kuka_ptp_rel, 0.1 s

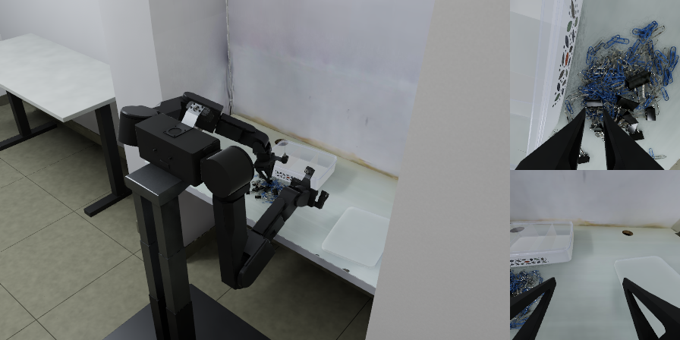R joints 1 5 -2 -113 -5 0 43, 443 -231 120, 93 0 -36, 0 -100 1, 99. L joints 73 -19 -102 73 74 -9 -56, 489 33 38, 9 -19 -98, -93 -37 -1, 26. Camera -818 -1002 1214, 63 53 -56, 65 -76 0

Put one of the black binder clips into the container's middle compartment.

R: GRIP(99.3)
L: PTP_REL {A1 0.29, A2 0.57, A3 -0.44, A4 -0.36, A5 0.59, A6 0.31, A7 -2.15}
L: GRIP(26.4)
